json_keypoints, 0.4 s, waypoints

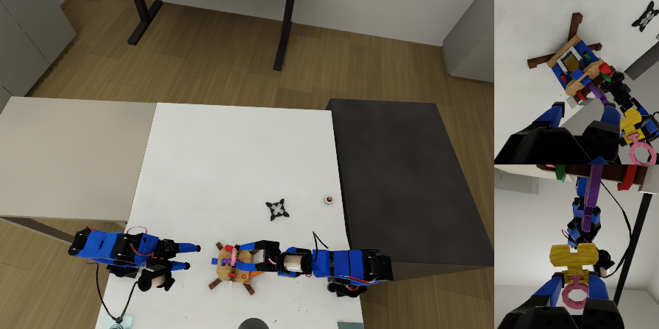R 2 -7 203, 3 100 3, -99 3 -13, 28. L -6 117 150, -5 -76 -65, 71 -48 51, 45. Camera -90 -19 824, 47 2 -88, 8 -100 2
{"right": {"points": [-1.6, -127.3, 199.3, 26.0, -8.2, 206.2, -21.8, -6.6, 199.7]}, "left": {"points": [-0.6, 208.7, 227.4, 17.2, 101.6, 166.7, -29.5, 132.8, 133.3]}}

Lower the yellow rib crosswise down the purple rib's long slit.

{"right": {"points": [-2.3, -124.7, 184.7, 10.9, -5.1, 189.1, -9.1, -4.6, 189.7]}, "left": {"points": [0.2, 210.1, 227.8, 18.4, 105.9, 162.2, -28.7, 139.0, 129.8]}}
